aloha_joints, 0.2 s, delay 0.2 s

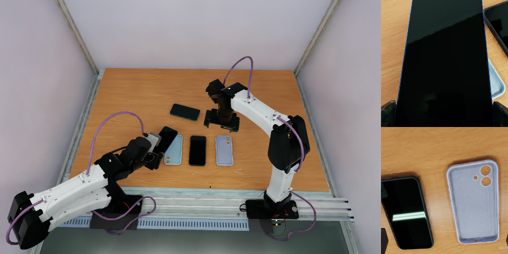R joints 33 105 90 -69 -1 44, 302 -100 128, 8 6 -100, -16 -98 -7, 92. L joints -46 41 23 -28 -13 -15, 193 165 107, 63 -32 -70, -44 -90 2, 71. Camera -197 4 928, 53 2 -85, 3 -100 0
[-0.800, 0.716, 0.402, -0.495, -0.228, -0.260, 0.77, 0.573, 1.840, 1.576, -1.207, -0.010, 0.765, 0.99]

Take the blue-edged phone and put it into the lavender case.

[-1.131, 0.919, 0.527, -0.429, -0.309, -0.317, 0.66, 0.655, 1.911, 1.888, -1.396, -0.022, 1.264, 1.00]
